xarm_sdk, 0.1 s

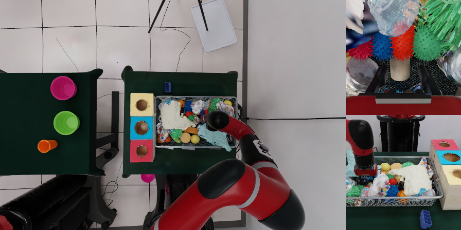R 607 -185 32, 0 0 -100, -5 -100 0, 45. Camera 628 50 1036, 1 -2 -100, -2 -100 2
arm.set_servo_cartesian([606.8, -184.7, 32.1, -179.8, 0.0, -3.0])
arm.set_gripper_position(837)

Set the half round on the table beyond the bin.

arm.set_servo_cartesian([607.0, -182.9, 22.0, -179.8, 0.0, -2.9])
arm.set_gripper_position(850)
